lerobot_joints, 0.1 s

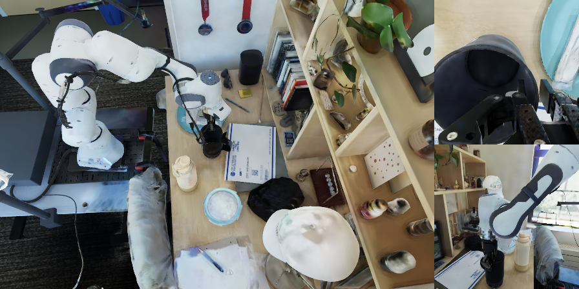R joints 1 5 2 -135 -1 140 3, 506 30 153, 0 1 -100, 2 100 1, 23. Camera 474 -630 1266, 4 45 -89, 100 -9 0
{"j1.pos": 1.3, "j2.pos": 5.3, "j3.pos": 1.9, "j4.pos": -135.0, "j5.pos": -1.0, "j6.pos": 140.3, "j7.pos": 3.5, "grip.pos": 26}

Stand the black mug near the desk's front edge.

{"j1.pos": 1.4, "j2.pos": 4.8, "j3.pos": 1.8, "j4.pos": -135.0, "j5.pos": -1.5, "j6.pos": 139.7, "j7.pos": 3.3, "grip.pos": 0}
